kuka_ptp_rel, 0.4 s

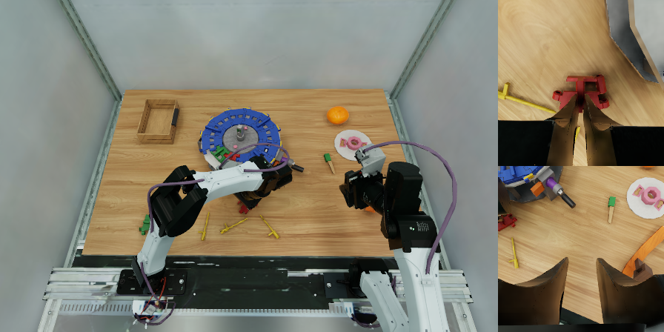R joints -1 37 48 -45 -20 -13, 218 -251 217, 77 33 -54, 40 -92 1, 36. L joints -56 121 90 -70 -29 -111, 252 33 30, 29 40 -87, 80 -60 0, 6. Camera -142 -3 941, 50 2 -86, 2 -100 -2

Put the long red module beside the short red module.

R: GRIP(36.0)
L: PTP_REL {A1 -0.16, A2 -2.43, A3 5.70, A4 -8.32, A5 0.42, A6 0.25}
L: GRIP(0.0)
